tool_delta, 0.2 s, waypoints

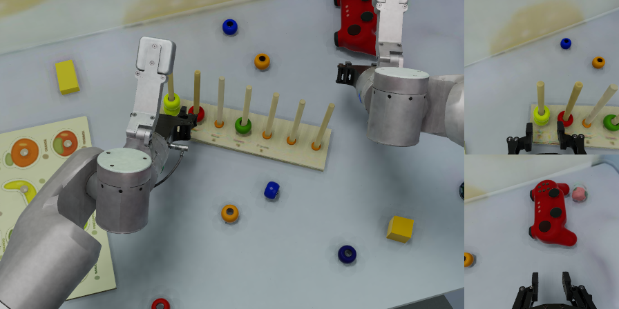R 202 767 488, 6 74 67, 100 0 -8, 33. L -97 779 417, 10 66 75, 99 2 -15, 34. Camera 842, 0 91 41, 100 0 0

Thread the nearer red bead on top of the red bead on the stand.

R499500499501500500499 L479506472500500501508
